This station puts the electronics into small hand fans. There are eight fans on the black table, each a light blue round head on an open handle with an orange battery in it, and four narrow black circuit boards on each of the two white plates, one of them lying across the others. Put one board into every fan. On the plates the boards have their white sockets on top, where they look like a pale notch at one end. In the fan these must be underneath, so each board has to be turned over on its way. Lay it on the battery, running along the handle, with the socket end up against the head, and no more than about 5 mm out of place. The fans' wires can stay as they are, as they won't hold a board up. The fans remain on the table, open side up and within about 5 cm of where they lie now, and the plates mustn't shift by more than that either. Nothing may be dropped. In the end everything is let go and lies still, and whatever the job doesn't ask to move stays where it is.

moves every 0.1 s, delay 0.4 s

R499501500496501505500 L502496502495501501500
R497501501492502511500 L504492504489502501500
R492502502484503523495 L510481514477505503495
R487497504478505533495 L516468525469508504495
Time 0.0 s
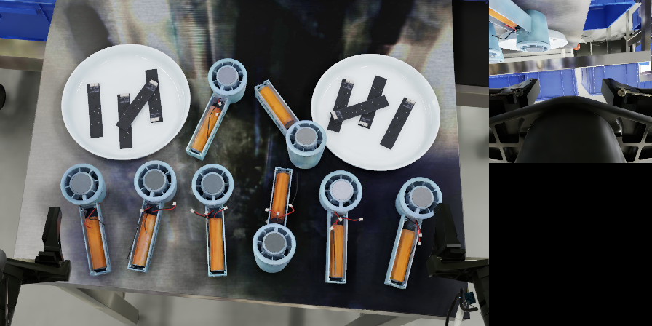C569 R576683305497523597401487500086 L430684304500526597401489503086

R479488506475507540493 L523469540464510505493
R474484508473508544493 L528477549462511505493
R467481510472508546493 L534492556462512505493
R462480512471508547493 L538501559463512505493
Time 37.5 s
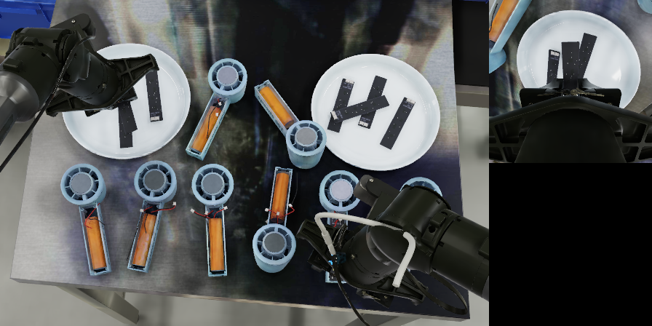C569 R534697285487599495413491548053 L457702352514596524408522469019

R454452550483531545500 L565460446458483456500
R450443551484528548500 L560461452456483456500
R456441552487525546500 L548471467458482460500
R465441553490524543500 L538479478460481463500
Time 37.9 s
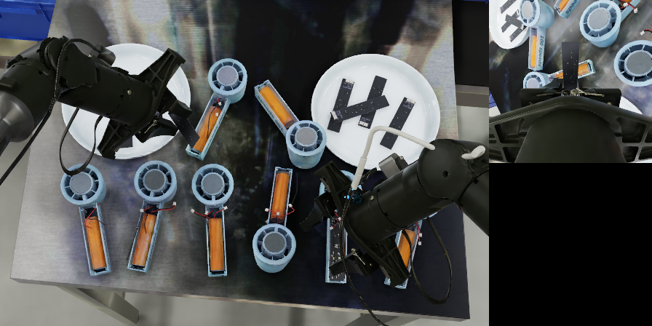C569 R527692293451585483444484581053 L479691339552585512438547438019

R478451544493520533500 L527485488470485472500
R486460535495515525500 L520489494477489478500
R492470523497510518500 L515488496485495484500
R495477515498507513500 L512489496489498487500
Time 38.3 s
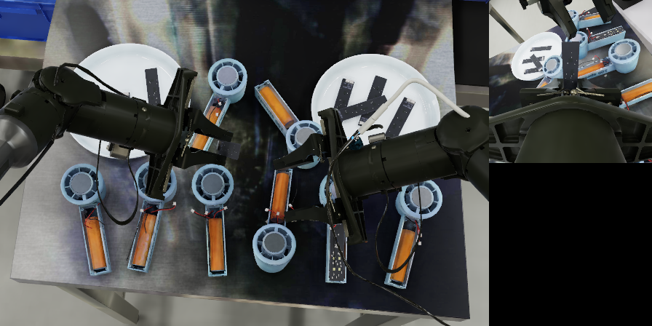C569 R512680310414551495483481597053 L496682325582557498477532408019

R496479510498505511500 L510489496491500489500
R497480508498504510500 L510489495492501489500
R497480507498504510500 L510489495492501489500
R497480507498504510500 L510489495492501489500
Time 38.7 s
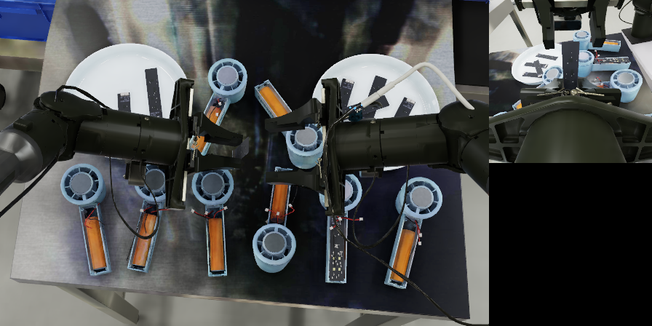C569 R508674318407536505498482598053 L500682324589545502493518402019

R497480507498504510500 L510489495492501489500
R496480507498504510500 L510489494492501489500
R496480507498504510500 L510489494492501489500
R497482506498504510500 L509488494494502490500
R497483505498503509500 L509487493495502491500
R497483504498503509500 L509487493495503491500
R497484504498502508500 L509487493495503491500
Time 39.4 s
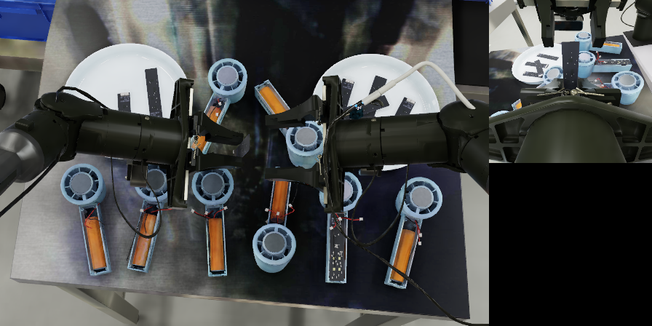C569 R508673319406535506500482598053 L500683324590544502495516401019

R497484504498502508500 L508487493495502491500
R497484504498502508500 L508487493495502491500
R497484503498502508500 L508487493495502491500
R497484503498502508500 L508487493495502491500
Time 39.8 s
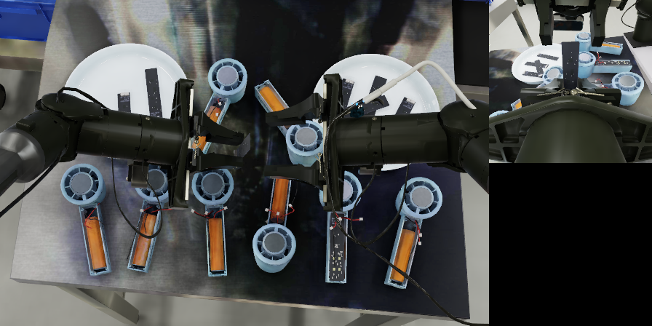C569 R508673320406534507501482598053 L500683324590544502495515401019

R497486503498502507500 L508487494495502491500
R497487503499502507500 L507489494496503492500
R497487503499502507500 L505492495497503494500
R497488503499502506500 L504494495497502495500
R498488502498502506500 L504493496498502496500
R498489502498502506500 L504493496498502496500
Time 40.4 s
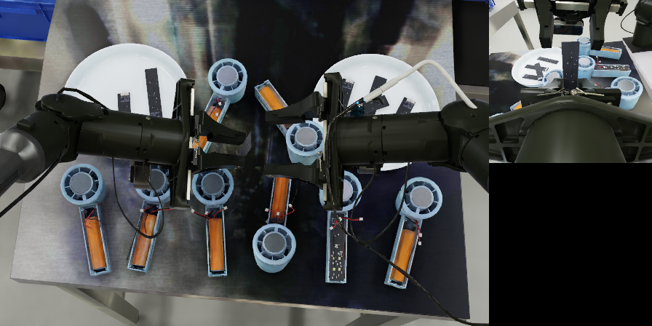C569 R508672320406532507501483598053 L501681324591541502496513401019

R498489502498502506500 L504493496498502496500
R498489502498502506500 L504494496498502496500
R495490502497501506500 L504494496498502496500
R491491502496500506500 L504493496498502496500
R487496503496499504500 L503493496498502496500
R484499504496499503500 L503494496498502496500
R483499502497499503500 L503493496498502496500
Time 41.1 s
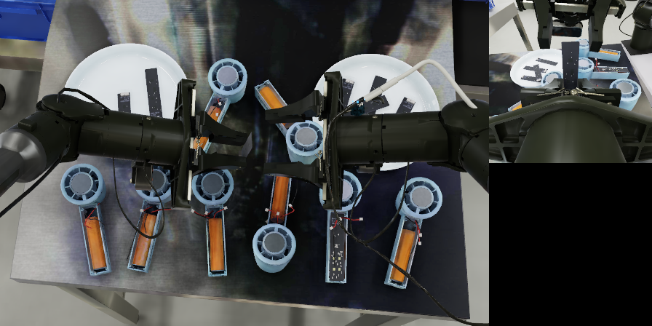C569 R507671320405532508502482598053 L501681324592540501496512401019

R485498502499500503500 L503493496498502496500
R489496503499501503495 L503494496498502496500
R492494503500502503495 L503494496499502496500
R494493503500502503493 L503494496499502496500
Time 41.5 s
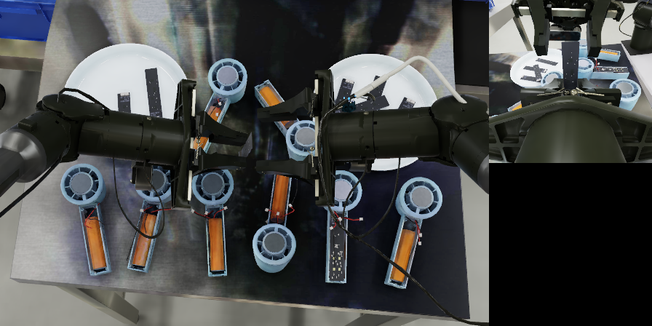C569 R505672321405531505500486599053 L501681324592540501496512401019

R495493502500501503493 L503494496499502496500
R496493502500501503493 L503494496499502496500
R496492501501501503493 L503494496499502496500
R496492501501501503493 L503495497499502497500
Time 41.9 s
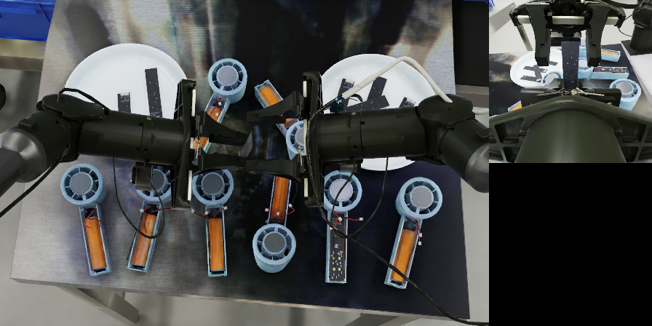C569 R502674321405531504500487599048 L501681324592540501496512401019

R496492501500501503493 L502497498
R497492501500501503493 L501498499
R497492502500501504493 L501498499
R497492502500501504493
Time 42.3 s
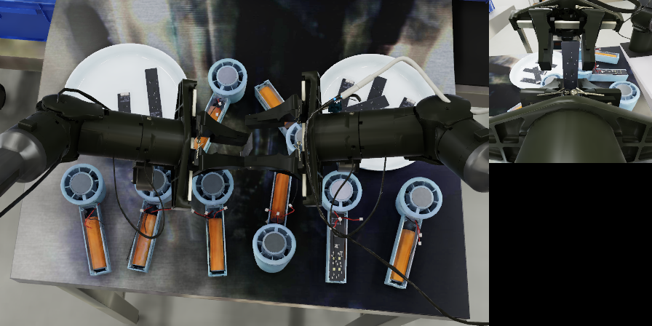C569 R501674321405531504500487599038 L502680323592538500495512401019

R497492502500501503493
R497492502500502503493
R498492503500502503493 L501499498
R498492503500502503493 L502499498
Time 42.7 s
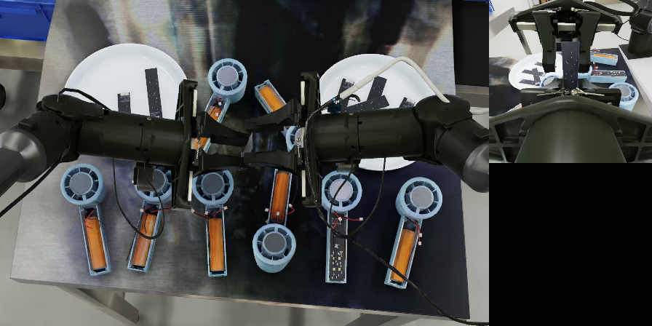C569 R501674321405531504500487599028 L502680323593537500495511401019

R498492503500502503493 L502499497
R498492503500502503495 L502499497
R498492504500502503495 L502499497
R498492504500502503507 L502499497
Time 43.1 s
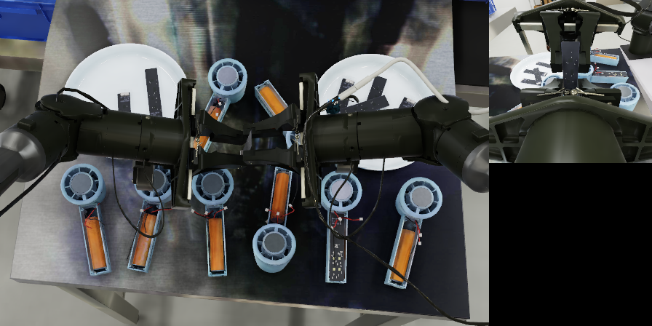C569 R501674321405531503499487599020 L502680323593537500496511401019

R498492503500502503500 L502499497
R498492503500502503500 L502499498
R498493504500502503500 L502499498
R499493504500502503500 L502499498
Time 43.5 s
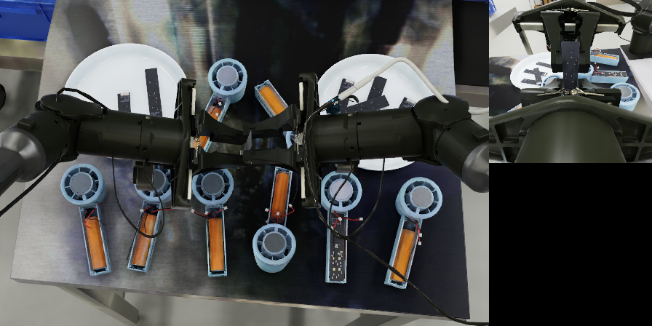C569 R501674321405531503499487599019 L502680323593537500496511401019

R498492503500502503500 L502499498
R498493503500502503500 L502499498
R498493503500502503500 L502499497
R498493503500502503500 L502500497
R498493503500502503500 L501500497
R498493503500502503500 L501500497
R499493503500502503500 L501500498500501499518
R499493503501502503500 L501500498500501500518
R498494502 L501500499500500500510
R499495501 L498501503
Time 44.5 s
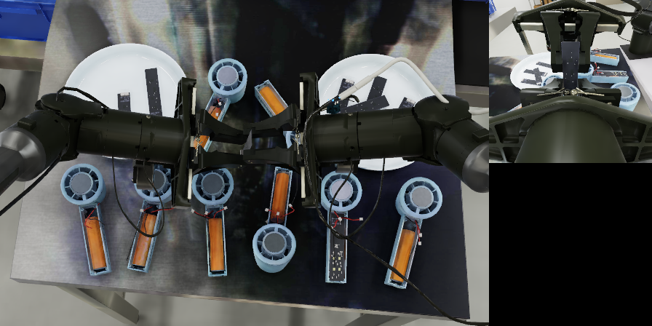C569 R501674321405531503499487599019 L502680324593537500496511401019

R499496500 L497502502
R499496500 L497501502
R502496494500499500500 L493500504503499503500
R505496488499497499500 L489498507506500506500
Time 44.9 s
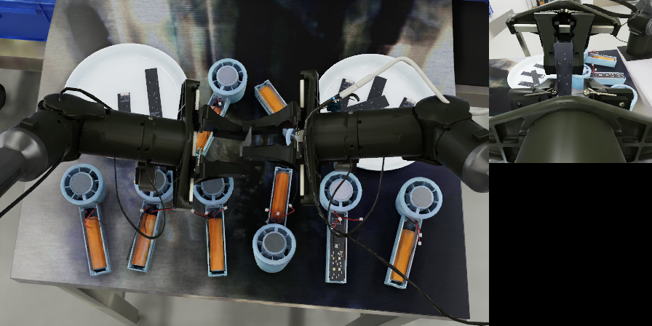C569 R501673322405529505501487599019 L503679322593537498494511401036

R505495471500492495500 L482501512515504513500
R504495453501487492500 L477504519523507519500
R505500433502482486500 L472513531531512526500
R505505420504478482500 L468520541537514532500
R512514420507477478500 L462525548540517536500
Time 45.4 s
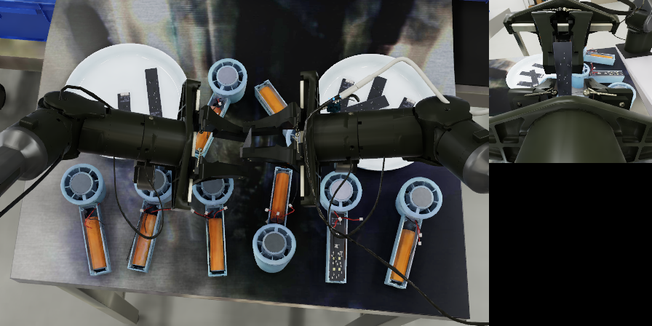C569 R501673321405529504501487599019 L502680322592538497492512401036

R519520425509479475500 L457529553540518538500
R531531441514481471500 L454528556539520540500
R540540455518482468500 L451526559539522540500
R552546478525484464500 L451526562537524541500
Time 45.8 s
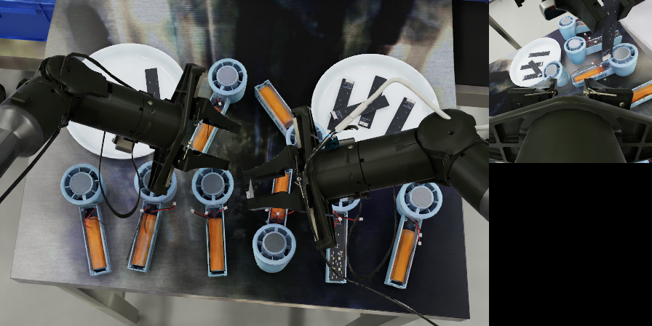C569 R502671304409541491483484597019 L497681325580559494468534412036

R560549496530484461500 L451526565535526541500
R565545513535484461500 L456523564530526538500
R567542524538484462500 L461519562527525535500
R566537529540481464500 L471509552523520526500
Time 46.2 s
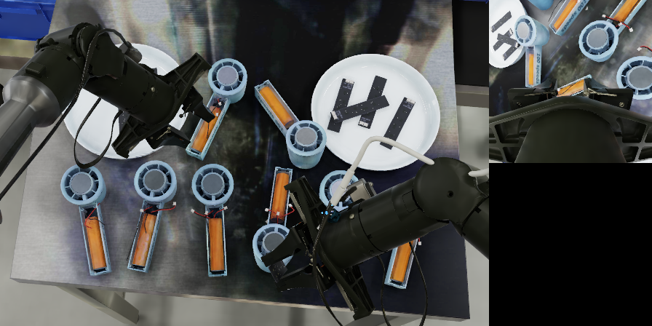C569 R512678280433571477449479583019 L484692337544590501425537445036

R565535532540479464500 L480501544520515518500
R556529533538478469500 L488493537517510509500
R547524533535477473500 L493489533516506503500
R530515530528481481500 L495487530515504501500
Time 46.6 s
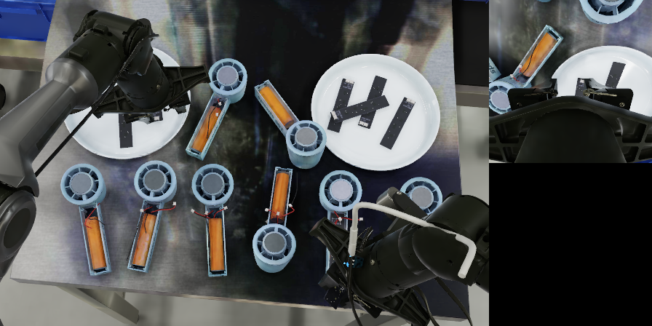C569 R533690279472596495424481562019 L472704348507599510403509477036

R518508528522485487500 L495487529514504500500
R508503524516490492500 L495487529514504500500
R503501520512493495500 L495487528514503500500
R500500518510494496500 L495487527514503499500
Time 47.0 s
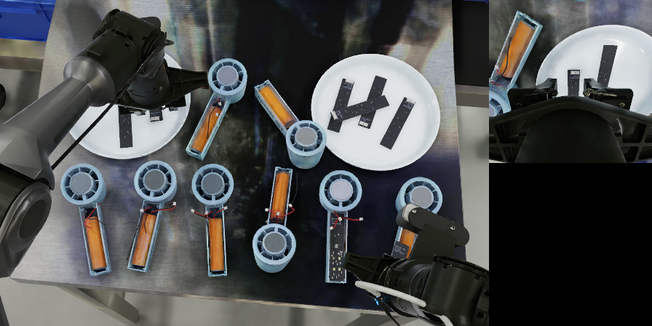C569 R552699283502597523407493537019 L469707350497599513401499486036

R499499518509495497500 L495487527514503499500
R500499518509495497500 L495487527514503500500
R500499518509495497500 L495487527514503500500
R500499518509495497500 L495487527514503499500
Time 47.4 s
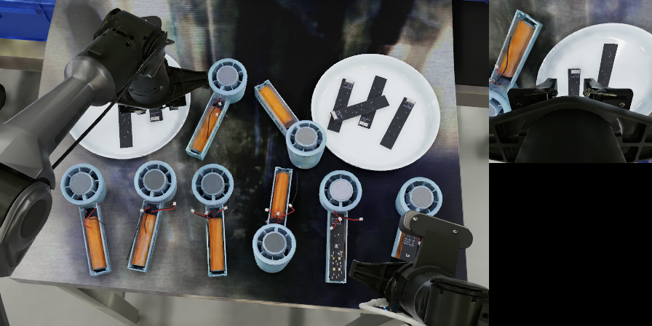C569 R555700285506595531405496530019 L469707351497599513401499486036

R500500518509495496500 L495487527514503499500
R500500518509495496500 L495487527514503500500
R500500518509495497500 L495487527514503500500
R500500518509495497500 L495487527514503499500
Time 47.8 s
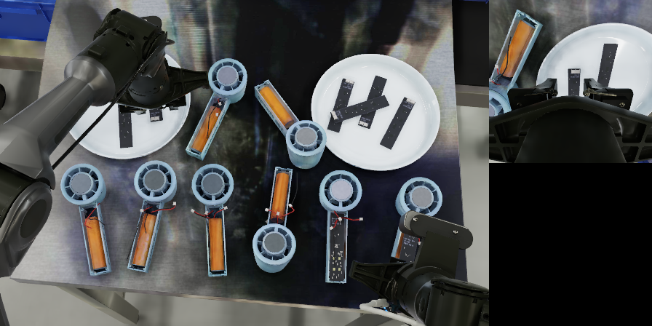C569 R555700285505595531405496530019 L469707351497599513401499487036

R500500518509495497500 L495487527514503499500
R499499518509495497500 L495487527514503500500
R499499518509495497500 L495487527514503499500
R499500518509495496500 L495487527514503499500
R499500518509495496500 L495487527514503500500
R499499518509495497500 L495487527514503500500
R499499518509495497500 L495487527514502499500
R499499518509495497500 L495487527514502499500
R499499518509495497500 L495487527514503499500
R499499518509495497500 L495487527514503499500
R499499518509495497500 L495487527514502499500
R499499518509495497500 L495487527514502499500
R499499516508496498500 L495487527514502499500
R498498513507496498500 L495487527514502499500
R499499510505497498500 L495487527514502499500
R499499508504498498500 L495487527514502499500
R500499508504498498500 L497488524513502499500
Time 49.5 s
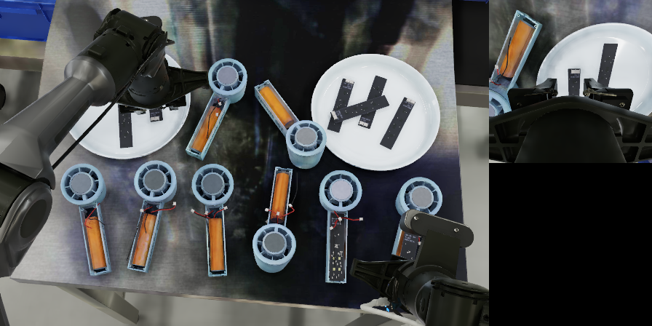C569 R555700287506594534404495528019 L469707351497599513401499487036

R500499508504498498500 L498489520510502499500
R500499508504497498500 L500492514507502499500
R500499508504497498500 L501494511506501499500
R499499507503497498500 L501494511506501499500
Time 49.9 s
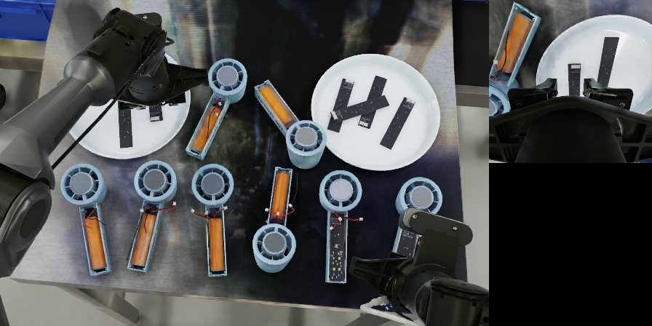C569 R555700288505593536404495527019 L469706353497598517401499488036

R499499507503497498500 L501494511506501499500
R499499508504497498500 L502494511506501498500
R499499508504497498500 L502494510506501498500
R499499507503498498500 L502494510506501498500
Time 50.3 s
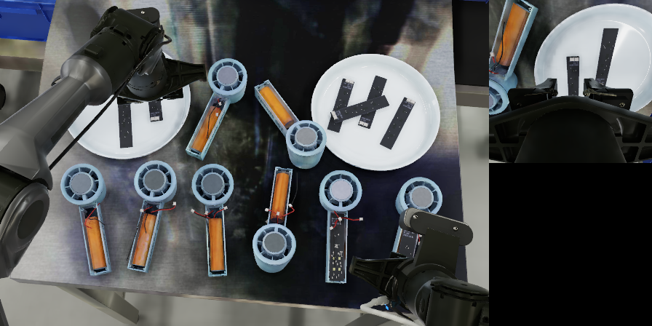C569 R555700288505593536404495528019 L468705355497598520401499489036

R499499507503498498500 L502495510505501498500
R499499508503498498500 L502495510505501498500
R499499507503498498500 L502495510505501498500
R499499507504497498500 L502495510505501498500
R500501509503497497490 L502503507503500498500
R502503512503497496490 L502511503501498497500
R503507516503497495490 L501519499499497497500
R505510519503497494490 L499526497497495497500
R505509519503497494490 L500526498498496497500
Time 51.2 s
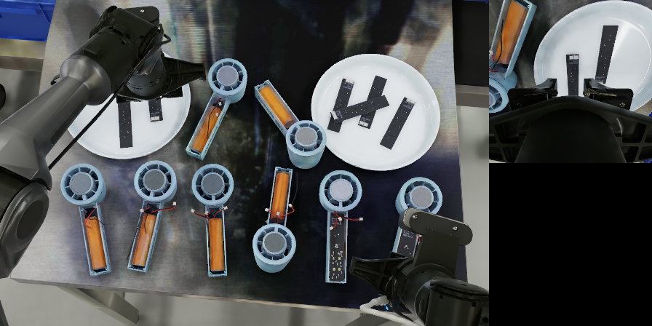C569 R555700288505593536404495527019 L468705355497598521401499489036

R504508518503496495490 L500523499499497498500
R503505515503496497490 L501517500
R502504512503496497490 L501514500
R502503510503497497490 L501510501
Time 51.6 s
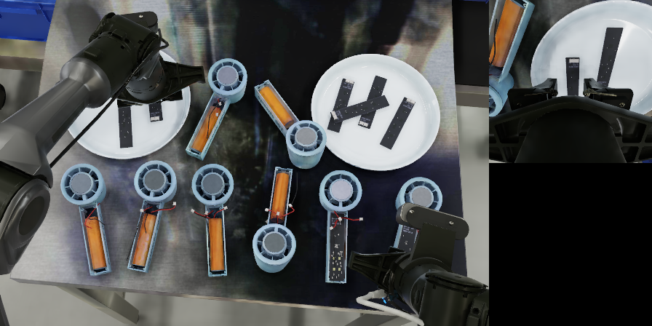C569 R556702290507593536404497528019 L468708355498598521401501488036

R502503509503497497490 L501508501
R502502509503497498514 L501508500500499499464
R502503508503498498511 L501509500500499499464
R503503507503498497506 L501509500500499500480
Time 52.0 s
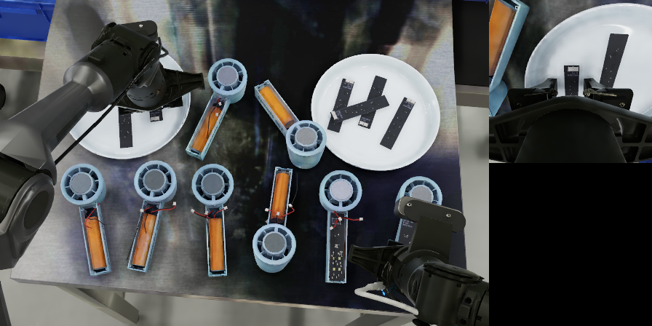C569 R556704293509593536404498527019 L468713355499598520401502486036

R502502507503498497500 L501509499499499500483
R500496506503498498500 L501509499499499500483
R498490505503498499500 L501509499499499499483
R498483502503498499500 L501509499
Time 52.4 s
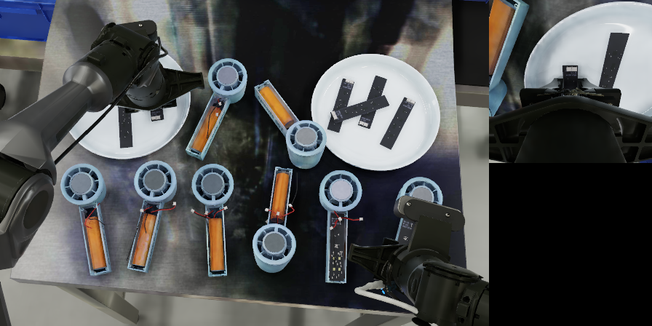C569 R557705293509593536404498527029 L468713355499598520401502486018

R498477500503498499500 L501509499
R498480500502498499500 L501509499
R499484501 L501509499
R500489503502498499500 L501509499
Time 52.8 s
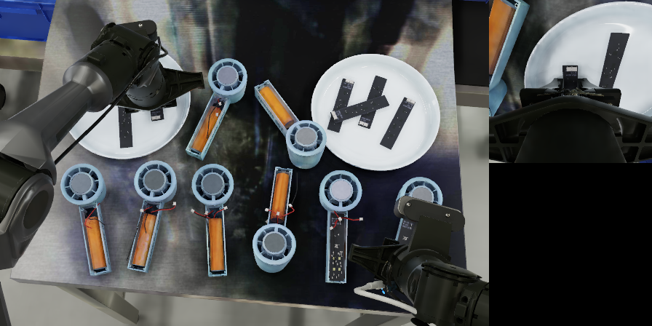C569 R557705293510593536404499527029 L468713355499598520401502486018

R500492504502498499500 L500508499
R499494505503498499500 L500508499
R499495505503498499500 L500508498
R499495505503499499500 L500508498
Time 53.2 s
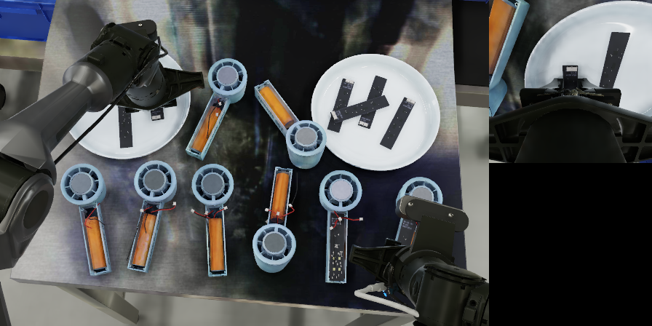C569 R556701292510593536404500527029 L468713355499598521401502486018

R500495506503499499500 L500508498
R500495506503499499500 L500508498
R500495506503499499500 L500508498
R500495506503499499500 L500508498
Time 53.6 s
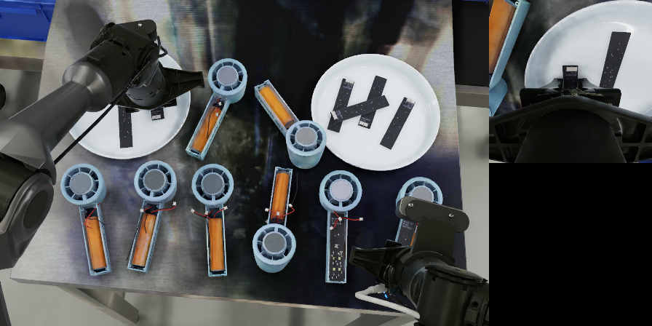C569 R556700291510593536404500526029 L468713356499598521401503486018

R499495506503499500500 L500508498
R499495506503499500500 L500508498
R499495507503499500500 L500508498
R499495507503499499500 L500508498
R499495506503499499500 L500508498
R499495506503498500500 L500508499
R499495506503499500500 L500508498
R499495506503499499500 L500508498
R499495506503499499500 L500508498
R500495506503499499500 L500508498
R500495507503499499500 L500508498
R499495507503499499500 L500508498
R499495506503499499500 L500508499
R499495506503499499500 L500508498
R500495507503499499500 L500508498
R500495507503499499500 L500508498
R495496501498502502500 L501498502501499499507
R491497496493504504500 L502488506503499498500
R475492489483510512525 L507479502502496494500
R462487484475514520525 L511470498501493490500
R447482483469517526513 L524463488497487480500
R439479484467517530500 L534460479494481472500
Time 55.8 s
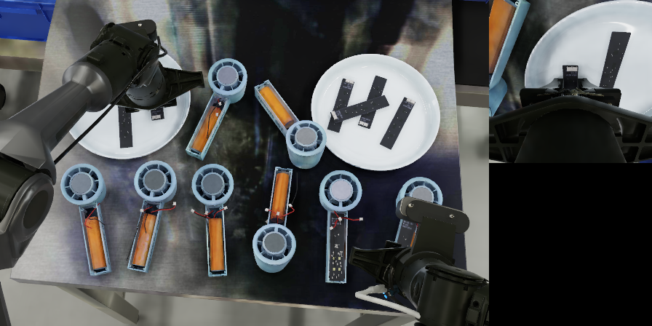C569 R556700291509594534404499528029 L468713356500598521401503485018

R433477491466519533500 L544456472490474462500
R431476497466520535500 L550454468486470457500
R433474511469522536500 L548453464480469455500
R436471521471524536500 L544453461475470455500
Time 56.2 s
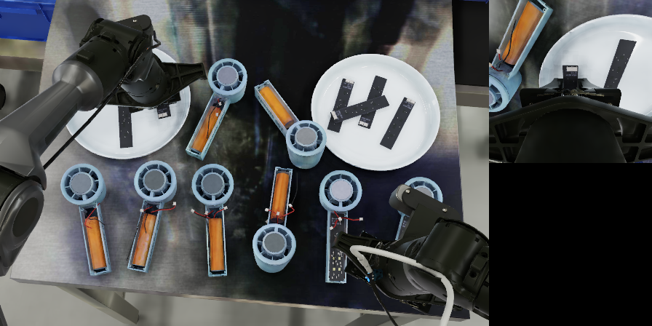C569 R546697285494599511411490544053 L470709354507598520403511479019

R443465537476525537500 L540455458470473456500
R449461548480526537500 L538456457467475456500
R460458561485527537500 L539457457465477457500
R468455570489528536500 L540457459463478457500
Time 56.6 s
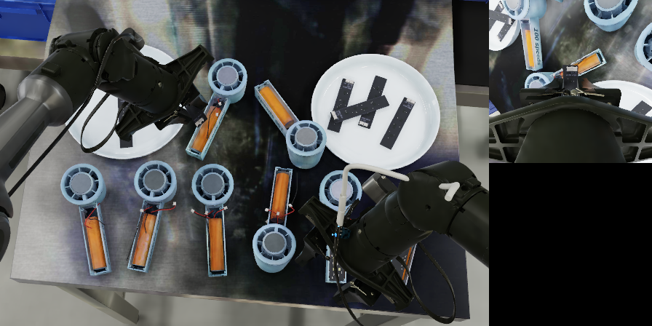C569 R526693283461589479429486569053 L484696345541590515426542448019

R480458572494528532500 L534461466465480460500
R489460571497526529500 L529463473467482462500
R495466555500520523500 L522468481475487470500
R498469540501514518500 L517472487482492477500
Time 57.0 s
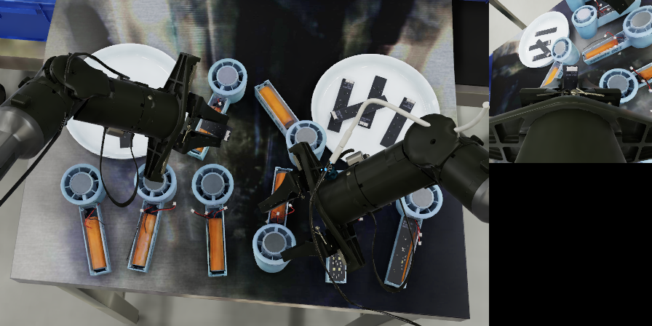C569 R510686299424561478462486592053 L495684331575566508473541413019

R498472522502508513500 L513476491489497483500
R497473511503504511500 L511478492493500487500
R496474505503502509500 L511480492495502488500
R496474503503501509500 L510480491496503489500
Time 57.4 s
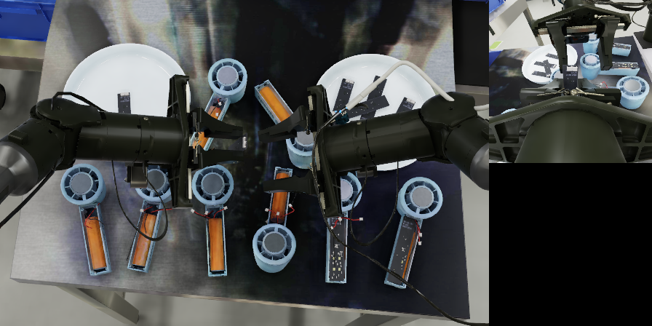C569 R507682319410543498491486599053 L500679325589544511504518402019

R496475503502501509500 L510481491496503489500
R496475503502501509500 L510481492496503489500
R496474503502501509500 L510481492496503490500
R496474503503501509500 L510481492497503490500
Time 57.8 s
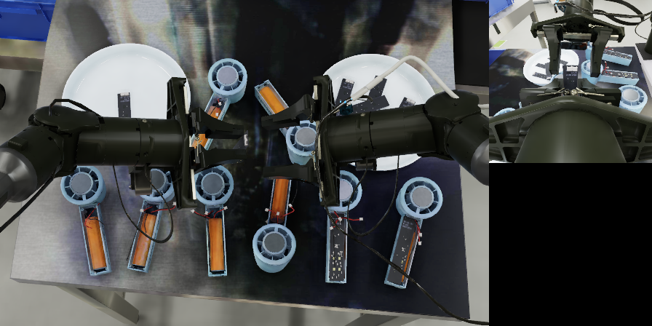C569 R508681322409540502496485599053 L500678325590541513508513401019

R496474503503501509500 L510481492496503490500
R496474503503501509500 L510482492496503490500
R496474503502501509500 L510482492496503490500
R496474503502501509500 L510482492497503490500
R496477501502501508500 L510482492497503490500
R496478500502500507500 L510482493497503490500
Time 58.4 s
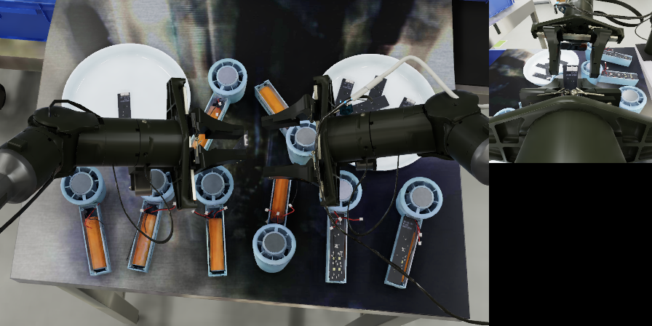C569 R508681322409540502496485599053 L500678325590541513509513401019

R496479499502500507500 L510482493497503490500
R496479499502500507500 L510482493497503490500
R496479499502500507500 L510482493497503490500
R496479499502500507500 L510482493497503490500
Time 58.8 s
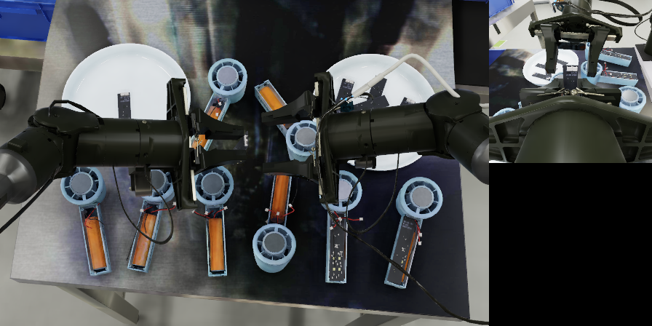C569 R507680323408539503497485599053 L500678325590541513509513401019

R497480499502500507500 L509484493497503491500
R497482498502499506500 L507488494498503493500
R498487498502499504500 L504492495499503495500
R499491499 L503494496499502497500
R499491500 L503495497499502497500
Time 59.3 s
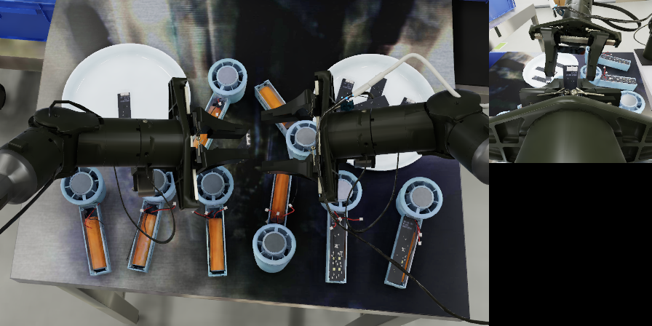C569 R507679324407537504498485599053 L502676324592538513509511401019

R499491500 L503496497499502497500
R499492500 L502496497499502497500
R497497498499498501500 L502496497499502497500
R495502496497497500500 L502496497499502498500
